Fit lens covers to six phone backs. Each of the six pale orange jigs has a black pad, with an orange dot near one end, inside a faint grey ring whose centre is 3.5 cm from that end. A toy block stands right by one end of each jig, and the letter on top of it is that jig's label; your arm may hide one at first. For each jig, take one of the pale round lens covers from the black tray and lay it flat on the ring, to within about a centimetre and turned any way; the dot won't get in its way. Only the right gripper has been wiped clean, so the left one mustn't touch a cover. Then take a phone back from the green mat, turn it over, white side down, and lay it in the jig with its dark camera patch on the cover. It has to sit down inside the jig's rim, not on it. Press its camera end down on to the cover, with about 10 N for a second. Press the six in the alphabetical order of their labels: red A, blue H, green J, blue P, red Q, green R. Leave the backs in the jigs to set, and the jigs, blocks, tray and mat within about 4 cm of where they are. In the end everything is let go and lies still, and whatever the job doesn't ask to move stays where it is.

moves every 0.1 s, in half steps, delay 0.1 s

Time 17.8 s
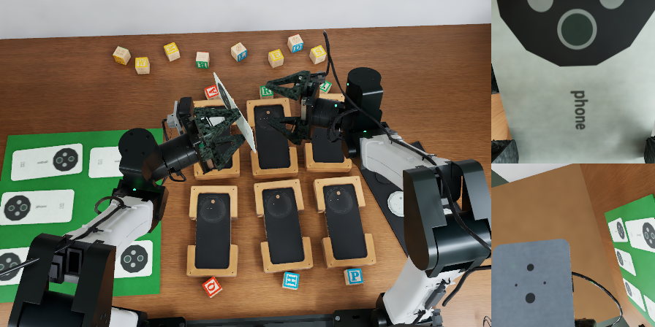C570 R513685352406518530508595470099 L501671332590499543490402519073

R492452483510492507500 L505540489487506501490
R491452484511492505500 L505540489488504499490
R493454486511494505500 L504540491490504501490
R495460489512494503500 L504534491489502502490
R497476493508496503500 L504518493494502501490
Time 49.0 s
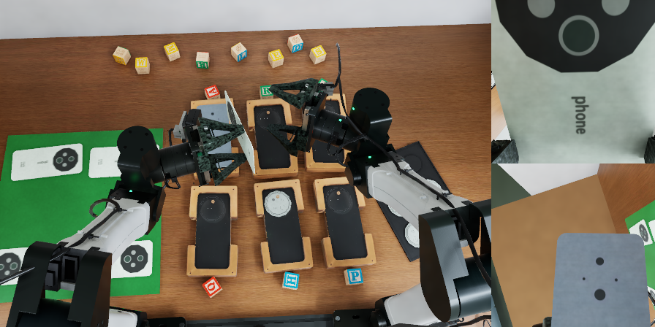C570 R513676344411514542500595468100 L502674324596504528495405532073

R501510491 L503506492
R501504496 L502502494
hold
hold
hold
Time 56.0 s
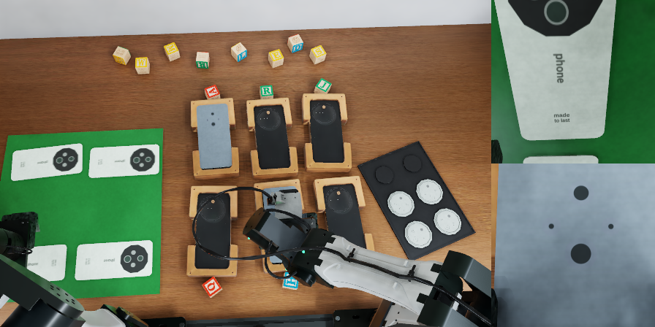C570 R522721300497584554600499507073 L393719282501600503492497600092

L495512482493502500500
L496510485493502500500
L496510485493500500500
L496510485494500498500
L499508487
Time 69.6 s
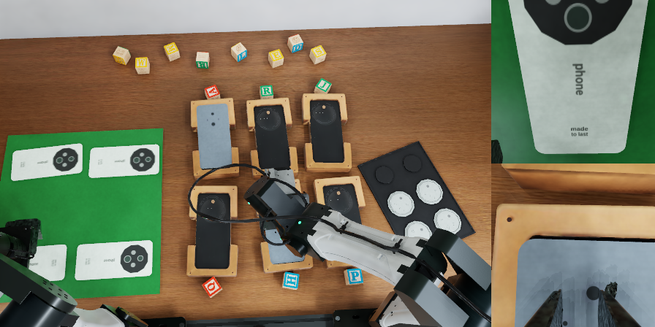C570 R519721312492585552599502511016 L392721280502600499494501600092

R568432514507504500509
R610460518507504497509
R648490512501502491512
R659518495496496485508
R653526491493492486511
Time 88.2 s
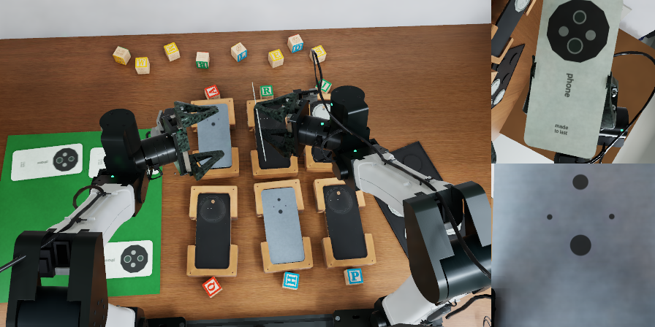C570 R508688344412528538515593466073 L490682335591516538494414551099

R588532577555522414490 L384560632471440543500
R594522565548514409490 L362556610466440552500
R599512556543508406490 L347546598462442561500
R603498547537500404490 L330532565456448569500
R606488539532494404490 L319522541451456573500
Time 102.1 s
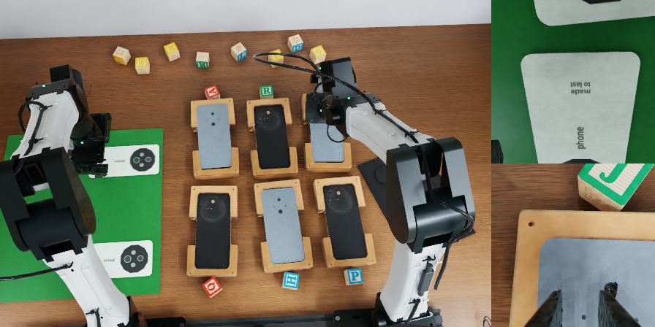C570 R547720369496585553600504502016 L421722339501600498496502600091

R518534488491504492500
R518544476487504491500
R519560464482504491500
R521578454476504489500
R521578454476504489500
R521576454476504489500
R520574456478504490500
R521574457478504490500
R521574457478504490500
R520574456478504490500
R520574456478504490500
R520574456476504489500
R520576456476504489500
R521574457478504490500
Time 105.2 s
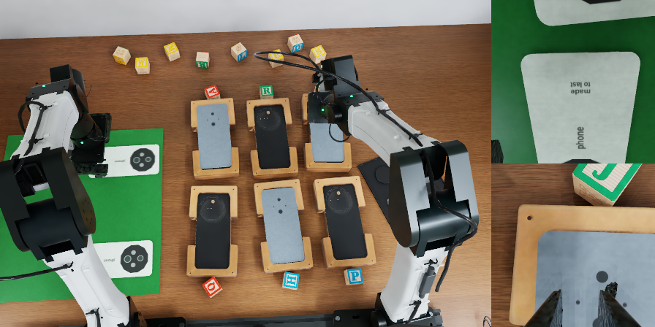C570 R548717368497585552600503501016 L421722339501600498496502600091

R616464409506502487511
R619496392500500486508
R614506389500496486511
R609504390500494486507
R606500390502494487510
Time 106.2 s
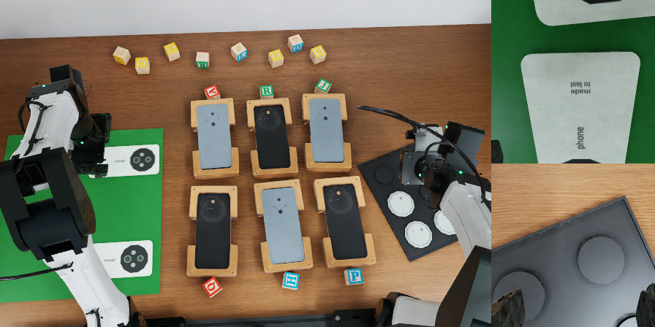C570 R594711331510583555599491496050 L421722339501600498496502600091

R590514389499484487510
R585516390498482489507
R558534404493482496507
R533550421491480503500
R496570447486482514500
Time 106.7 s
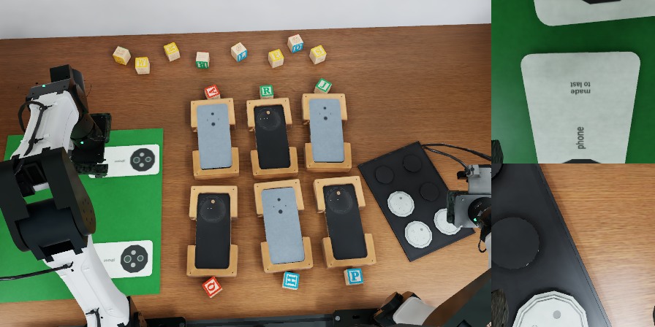C570 R619713308516583554599485495066 L421722339501600498496502600091

R475578462481486521500
R471552478487490516500
R478528483494494508500
R486512488
R486512488
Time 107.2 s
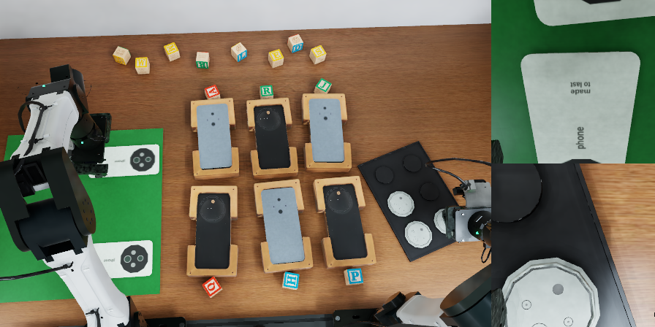C570 R619722303506588548600492503067 L421722339501600498496502600091

R486512488
R486512488
R488510490
R493506493
R498502496
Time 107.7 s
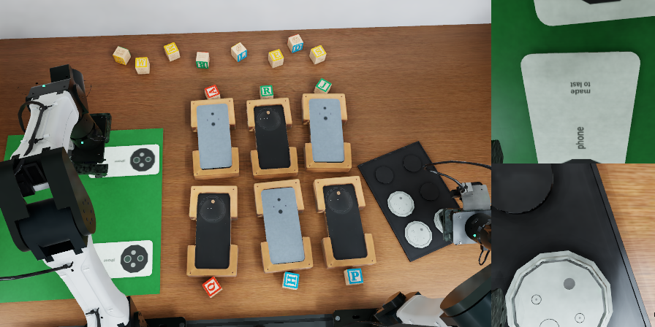C570 R617724302504588547600494504067 L421722339501600498496502600091

hold
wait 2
R497508498498500503500 L502518501
R492520494494500508500 L502534504
R488530492491500511500 L503546499
R488534490490500512500 L504554486494498498500
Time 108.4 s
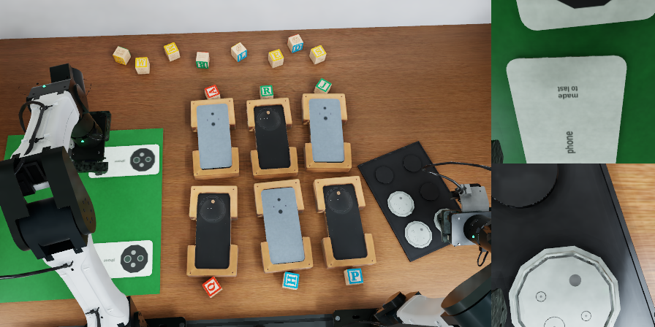C570 R617724302503588547600495504067 L421722340500600501496499600091

R489528491491500511500 L506550480491498499500
R491524492492500509500 L506542480491498499500
R493516496496500507500 L505530482494498498500
R495510497 L505524482
R497508498 L504518483
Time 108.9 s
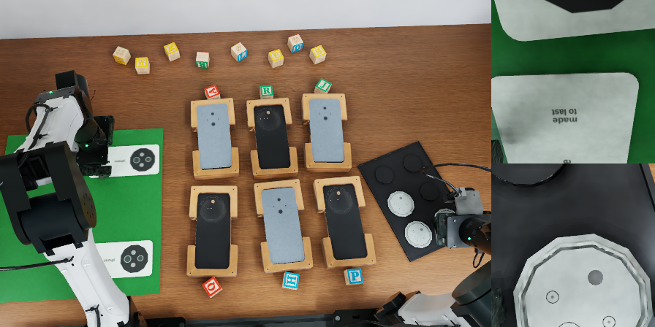C570 R615729300498590543600501504067 L421729341501600500496500600091

R497508498 L504516483494498498500
R497508498 L505516484
R497508498 L505516484
R497508498 L504514486
R497508498 L503510492
R497508498 L503508492
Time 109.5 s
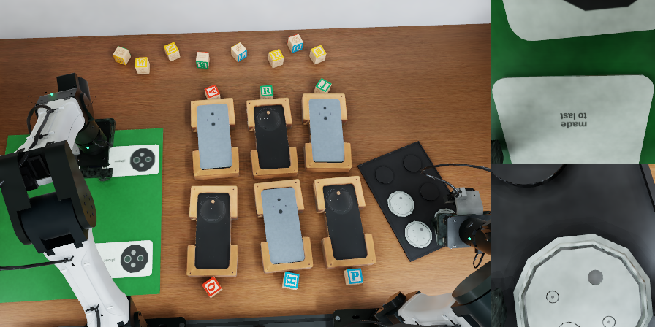C570 R615729300498590543600501504067 L421730340501600499495501600091

R497508498 L503508492
R497508498496500502476 L503508492497500501472
R497508498496500502476 L503508492497500501472
R495508497496500502488 L501508491496500499487
R495508497496500502491 L501508491496500499491
R496508495496500502491 L501508491497500501491
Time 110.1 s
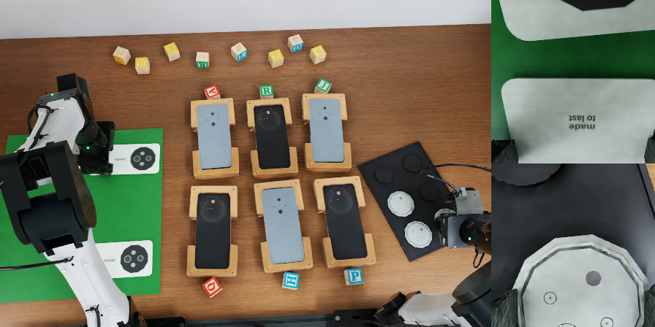C570 R615729300498590543600501504053 L421730340501600500495500600073

R496508495496500502491 L501508491497500501491
R495508497 L502508489
R495508497 L502508489
R507482504502500494490 L502508489
R517456511510500485490 L502508489
R513426513510500485490 L502484489
R506400513509500487490 L502460489
R461400527513500492490 L501432496
R427402545517500492490 L499408502
R381428549518502498490 L493390524512500503490
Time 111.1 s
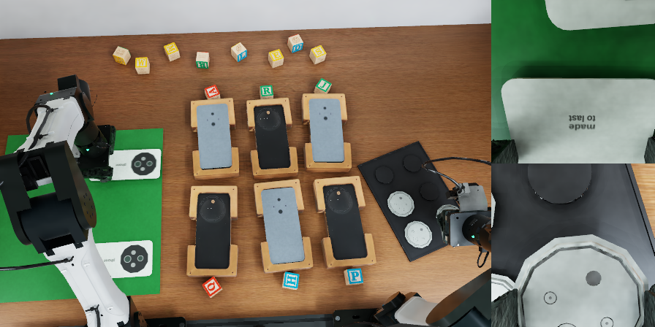C570 R610717302499588547600498506053 L422728335503600492495508600073

R359464536514508507490 L489376538520500506490
R351486529511514512490 L489392538522500507490
R359486532511518512490 L490414537522500507490
R364482532513522513490 L491436528520502506490
R366484532513526513490 L493444524517502507490
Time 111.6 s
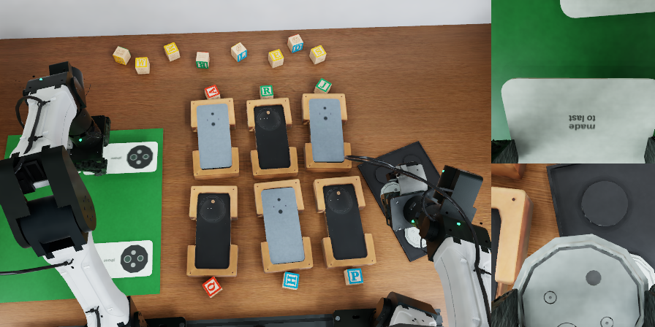C570 R580710310492583555599498517053 L422719336503600491494509599073

R385502525505528511490 L492444523516502505490
R403518520498530506490 L492444523516502505490
R455544506485530497490 L493450522516502505490
R494550501481528492490 L496464514512502503490
R513524509493524493490 L498484506
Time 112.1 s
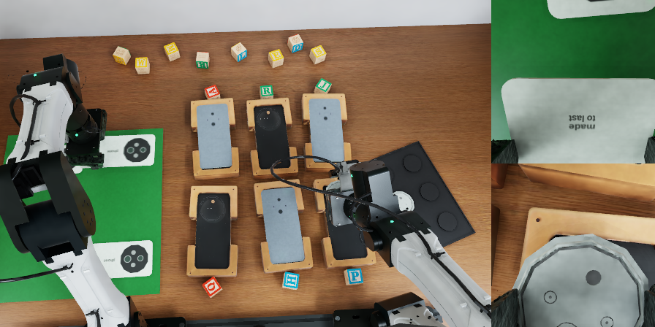C570 R552715313487584552598504517053 L421714338502600496494504600073

R508496517505516496490
R505478522511510498490 L500504500
R503478521510508499490 L500504500
R501478520510506499490 L500504500
R501480520510506499490 L500504500
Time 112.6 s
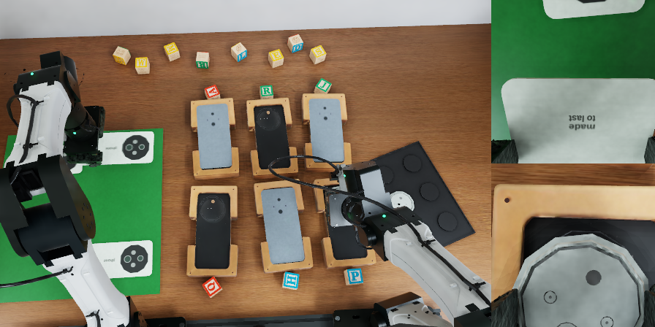C570 R554720311493588546600503509053 L421712339501600499494501600073

R500480519510506499490 L500504500
R499480516507504500490 L500504500
R499484512507502500490 L500504500
R500490507
R499496502 L500504500
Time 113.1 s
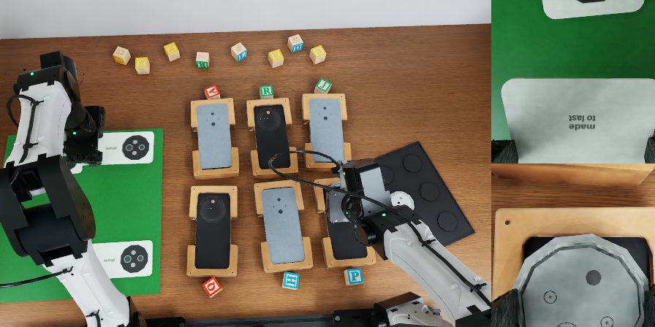C570 R554718314495587550600502506053 L421712339501600499495501600073

L500504500
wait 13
R503518492491500499490 L518494517509516497490
R505536484483500496490 L535482535523532494490
R505542482482500495490 L558468553537552491490
R504538483482500495490 L580456557545568487490
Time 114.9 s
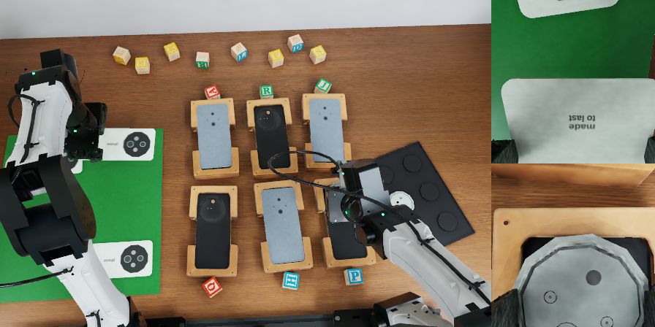C570 R554719314496587549600501506053 L421712342501600504500496600073

R503524488488500497490 L592442549549576487490
R503516492492500497490 L593434547554580490490
R502510494 L597432538557582494490
R502510494 L598434529555582496490
R502510494494500498514 L600434519555582500490
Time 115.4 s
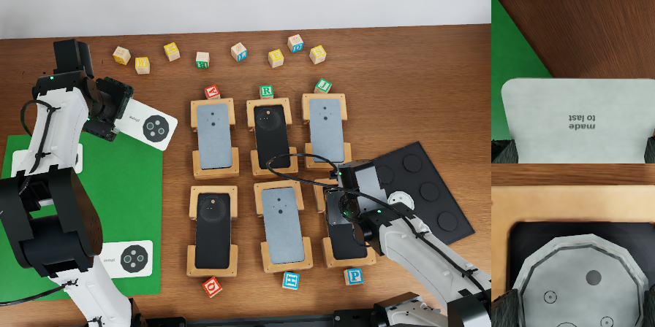C570 R554722312497589545600500507053 L437704358515592537544460580073

R502510494494500498508 L601430514558582503490
R499486504505500503500 L602428505560582506490
R497460515516500505500 L601426495562580508490
R493428517516502508500 L601426485564578511490
R491410513511502509500 L601426478566576513490
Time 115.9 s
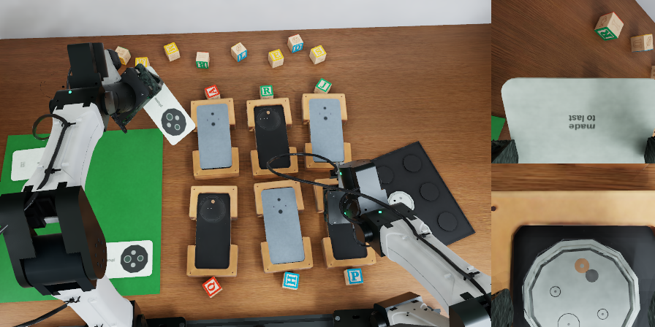C570 R554721313497589546600500507061 L452695365533575557572441536073

R467398536507516533500 L599432467567574515490
R441392560505530558500 L596436460568574516490
R424406565497538577500 L594444449570572518490
R418426559488542588500 L592450444572570519490
R421450551478542591500 L591458431573568520490
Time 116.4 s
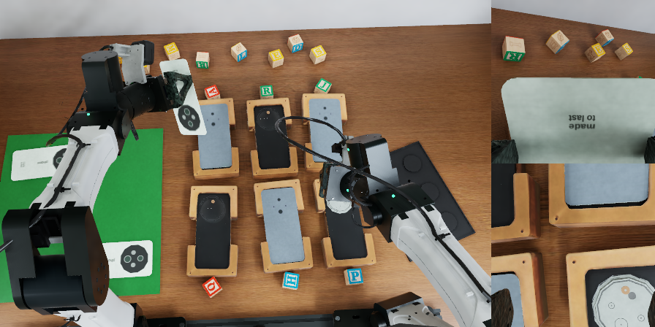C570 R547703320482585550597524494061 L469684364556549567580449469073

R420458552473542595500 L589466424574566518490
R421456554468540596500 L583474414576562519490
R422454549463536596500 L578480408576560519490
R427444548457532594500 L573488400578558520490
R431434546453528593500 L570490395580556520490
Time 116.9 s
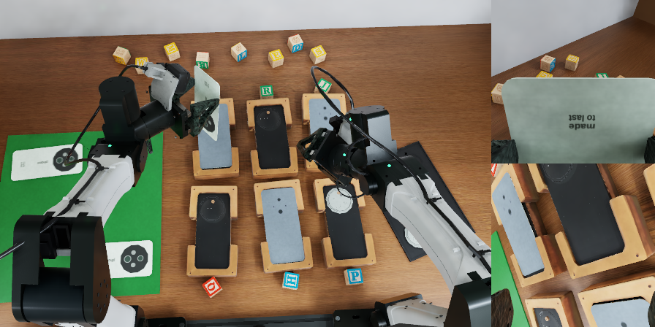C570 R533697331450574546565567464061 L484680355576524561564487425073

R438424543449522591506 L565490387580554520490
R443418539445518591506 L561486382582552518490
R454426530448512578526 L555478378583550516490
R463434519454506566523 L551472373584550515490
R462448503464498548522 L557472389572542514490
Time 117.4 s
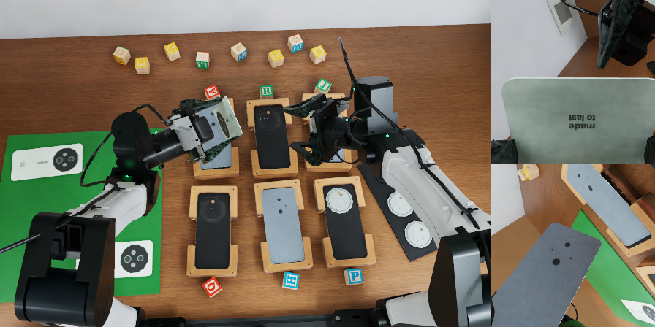C570 R522687340424553537520574436083 L496678338590505543538539416073

R457456496473492537512 L562474407562536512490
R467466495483492525506 L543480435542524509490
R481476497492492516500 L519488457526514505490
R488480499498494511500 L503490471513506502490
R492482502502494508500 L502492472507504500490
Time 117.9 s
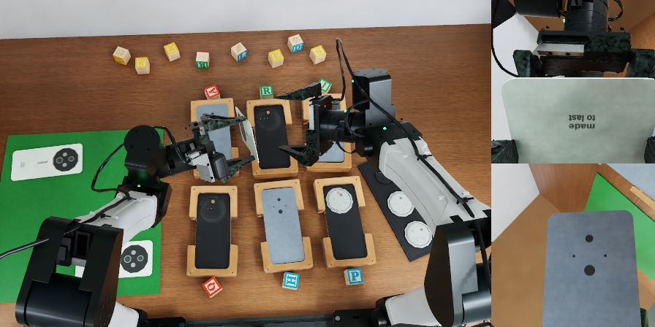C570 R518683340415544530508566425100 L504675328596500528521565427073

R493484503503496507500 L502492475506504499490
R493484503503496507500 L502492475506504499490
R495488504 L503492481
R496492502 L502496487
R499496502 L500498493
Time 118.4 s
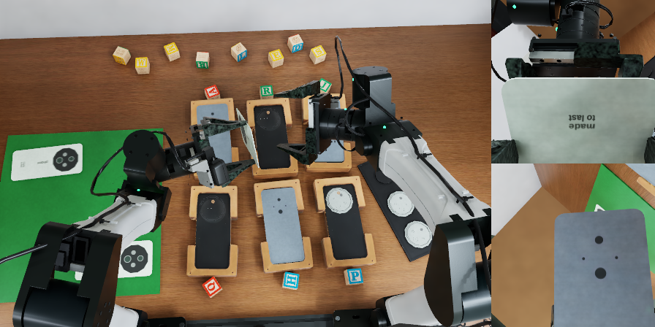C570 R517681340414542528507566425100 L504674325597499526520567428073

hold
hold
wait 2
R476502489502492501500
R452502475503484502500
R432502462505478503500
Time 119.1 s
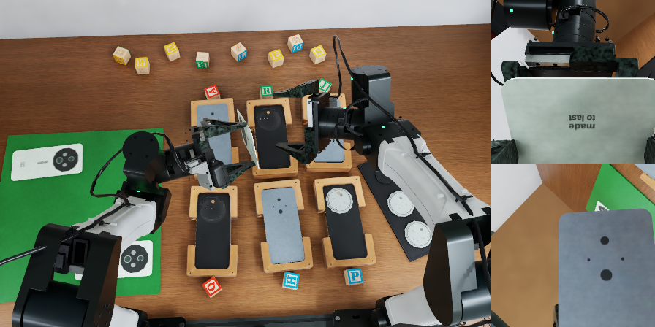C570 R516681340413541528508567426100 L504673324597499526520567429073

R429504458504476505500
R446508462501480503500
R459512464496486499500
R479510477496492499500
R490508486
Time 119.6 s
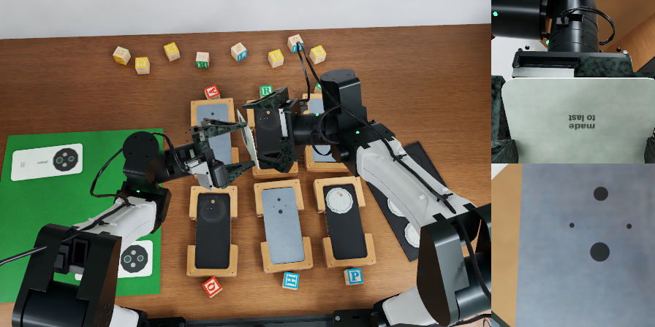C570 R503680333409537516517570431100 L504673324597499526520567429073

R500508493
R500508493
R500508493
R500508493
R500508493
R500508493
R500508493
R502508494
R501508496
R501508496
R502506497
R501504498
hold
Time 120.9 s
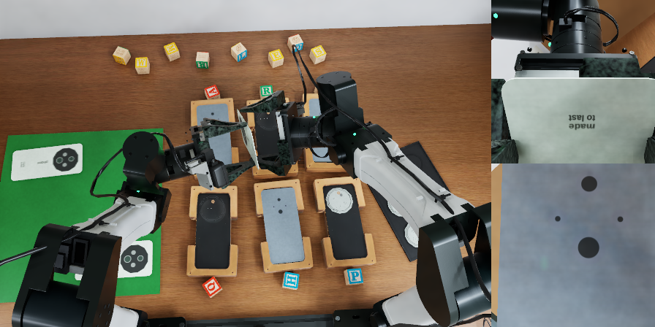C570 R502681332408538514518569430100 L504673324597499526520567429073

hold
hold
R500500500500500500463
R500500500500500500463
R500500500500500500483
R502498501502500501491
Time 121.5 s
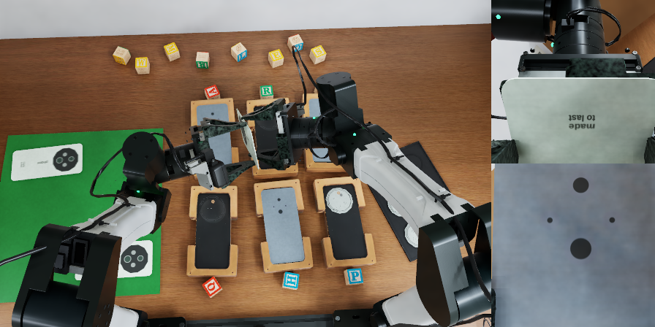C570 R502681332409538514518569430073 L504673324597499526520567429073

R502498501502500501491
R500498500502500501491
R502498501
R502500501
R502498501 L500502500499502502528
R501498503 L502502501499500502528
L502498501500500500517
R501496503 L501496503
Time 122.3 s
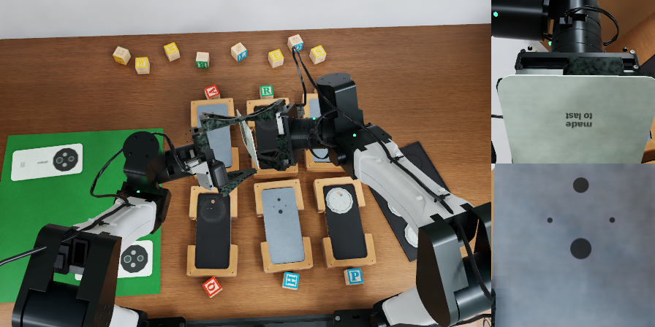C570 R502681332408538514518569429073 L504674324597500525519566428099

L501496503
L501496503
R527500513506508494490 L470496502498498499500
R556504528511516491490 L441496502496496499500
R573518505533516469490 L421504544472482496500
R579530478552514450490 L414516582446470491500
R579532456567504434490 L417524618428460486500
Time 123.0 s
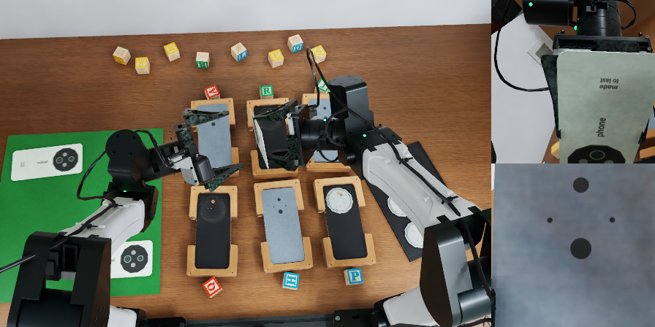C570 R508684333411541519517569429073 L498673326596499529523565427100

R585536455574498424490 L418522642422454484500
R595550455572492416490 L409534648417446481500
R601558452567486410490 L399538649420440480500
R605556450562480407490 L386546640419436478500
R609552447557476403490 L377550632419434478500
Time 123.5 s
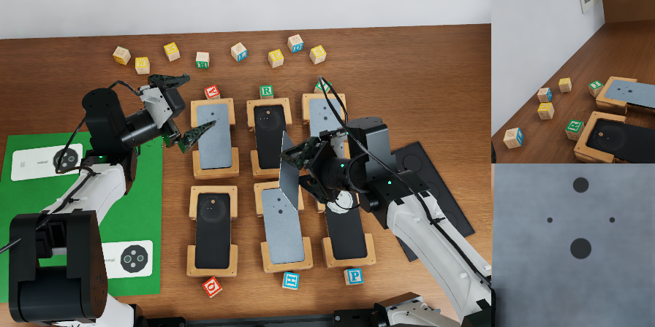C570 R525693318436567538554574460073 L479678352583515554553514416100

R615550446551470402490 L364556619418430475500
R617548446543468399490 L358558610420428476500
R620556445536464399490 L347564593421424474500
R622562446531464398490 L343566581424422474500
R602576462522468409490 L338564560426418475500
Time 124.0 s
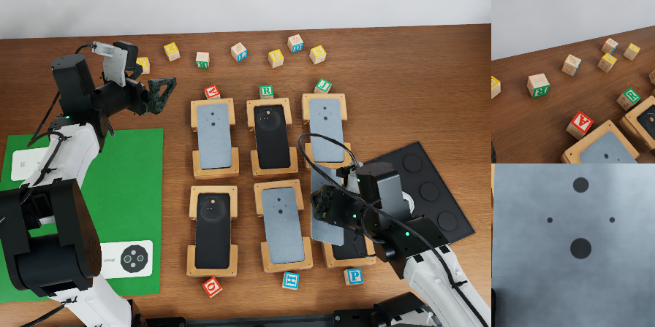C570 R543703305467582547589544487073 L457686370561538569579469447100

R580586476516472422490 L335560547427416476500
R546576499510482444490 L335550525430414475500
R525568509505490463490 L332542511433412477500
R516540508501496477490 L334538491432410479500
R518522498499500483490 L335536477434410483500
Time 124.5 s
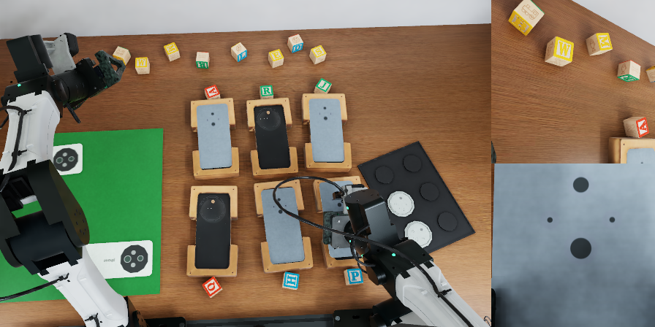C570 R553720301491585552600506507073 L425694375532570564580444522100

R514504500503502488490 L338540458436408484500
R512498503504502491490 L341546443437408487500
R512498501503502492490 L350558422435406490500
R512500501503502492490 L356568410437406494500
R509500501503502492490 L369574394436408499495
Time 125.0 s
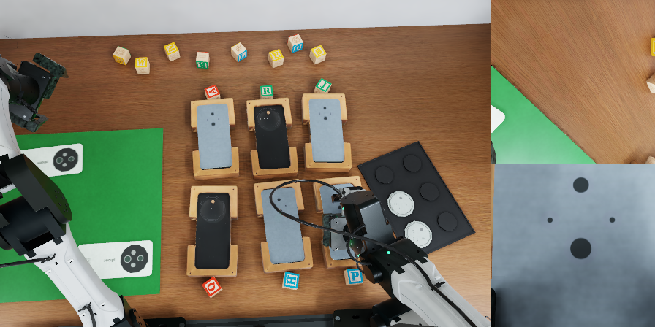C570 R554722301495586551600502507073 L398698362512592537544461581100

R507500500 L375576384435410500495
R504498501 L395588394443422503493
L409602409453434505495
L442608435466456504500
L469612453474472502500
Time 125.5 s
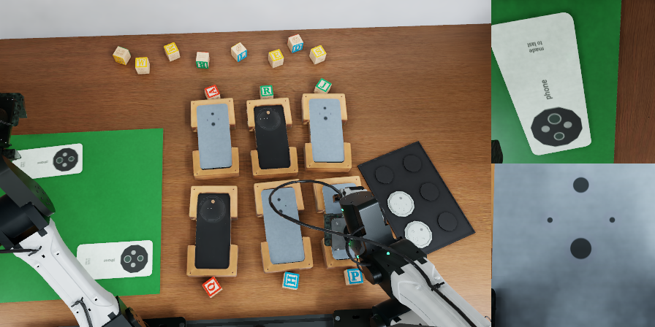C570 R555722301498585552600499506073 L378709344502600508499492600092

L485592468481484500500
L495568471483490496500
L494548477485494497500
L493542481487494498500
L493542481487496498500
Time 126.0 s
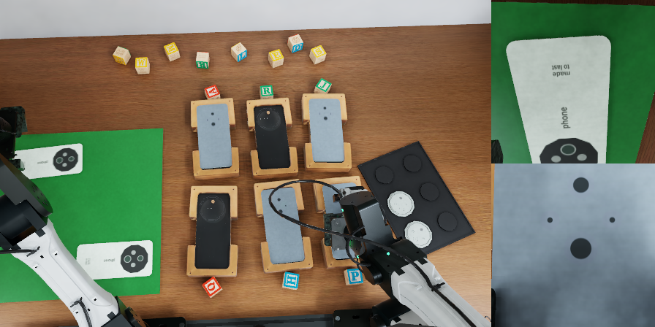C570 R555722301498585553600499506073 L377717341501600504491496600092

L493540481488496497500
L495534482489496498500
L493518488494498498500
L496506492
L497502498
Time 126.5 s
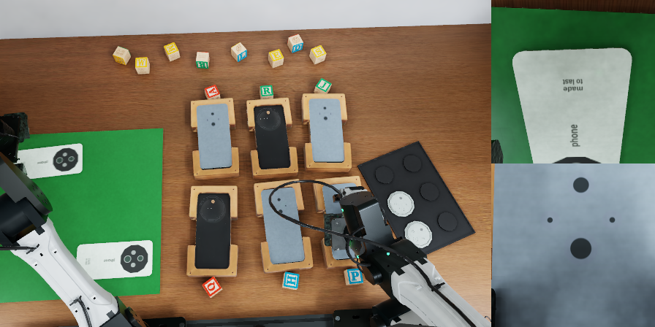C570 R555722301498585553600499506073 L376721339501600499490501599091

hold
hold
hold
hold
L499496502
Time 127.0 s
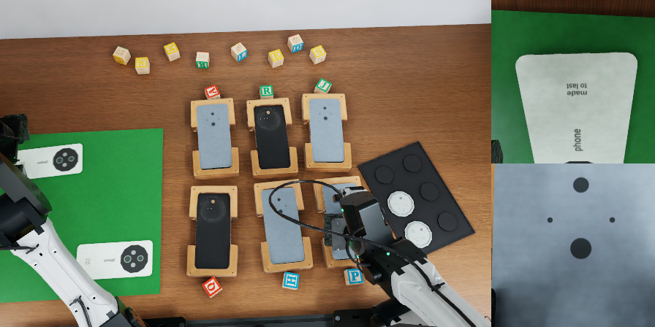C570 R555722301498585553600499506073 L376722339502600498489502599091

L499496502
L499496502
L499496502
L501496503
L499496502
L499496502
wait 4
R502506504
R506514506503500499490
R506512506
R506510502
R505504503
R505504503
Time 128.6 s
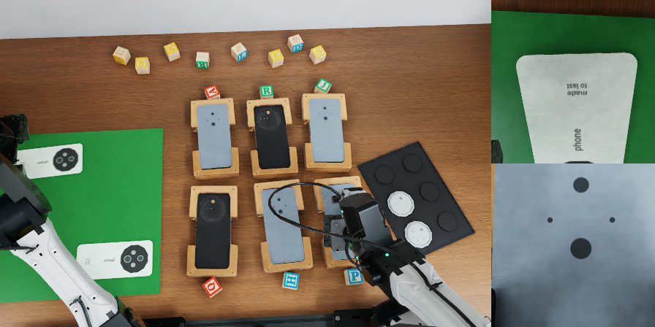C570 R555723301497585553600499508073 L376722339502600498489502599091

R505504503
R505502503
R505502503
R505502503
R505500503
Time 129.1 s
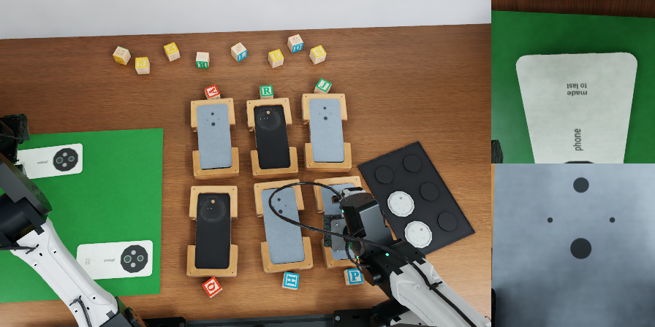C570 R555723301496585553600499508073 L376722339502600498489502599091

R505500503
R505498503
R504496505503502499490
R504496505503502499514
R505498503503502499507
hold
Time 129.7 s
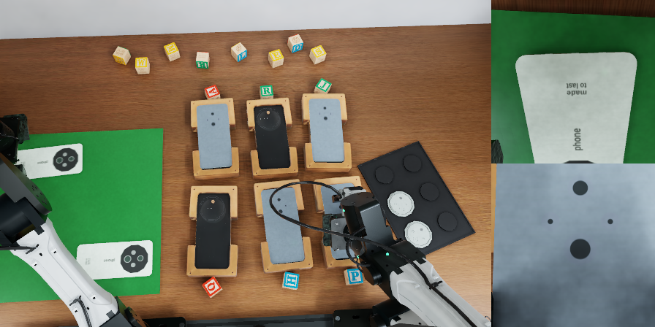C570 R555723302496584554600500508079 L376722339502600498490502599091

hold
hold
hold
hold
R508498503500504500500
R517498504500508500500
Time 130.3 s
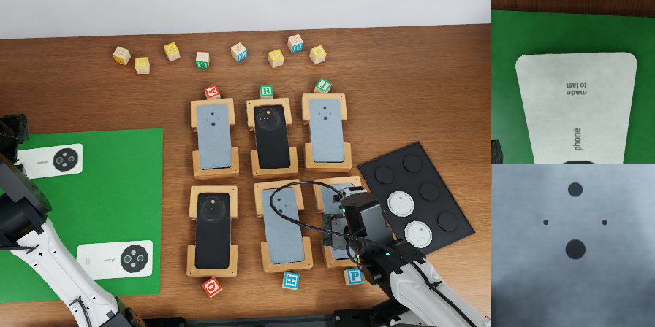C570 R556723302497584554600499507080 L376722339502600498490502599091

R512498503500506500500
R506498502
R504498501
R504498501
R504498501
